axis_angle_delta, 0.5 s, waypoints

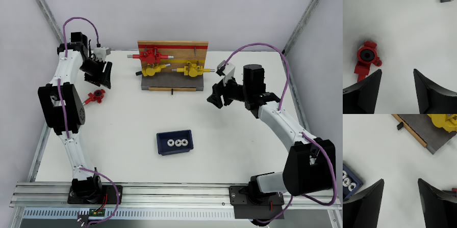R 352 -146 174, 55 68 -49, 75 -65 -7, 55. L 446 315 113, 30 -31 -90, -36 -91 20, 54. Camera -174 16 938, 50 0 -87, 1 -100 0

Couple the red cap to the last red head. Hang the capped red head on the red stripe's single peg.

right position: 1.8 -2.8 -2.7; rotation: 0.04 0.76 -0.65 28.5; gripper: 5.4
left position: -2.4 7.0 -2.4; rotation: 0.61 0.40 -0.69 27.0; gripper: 5.4
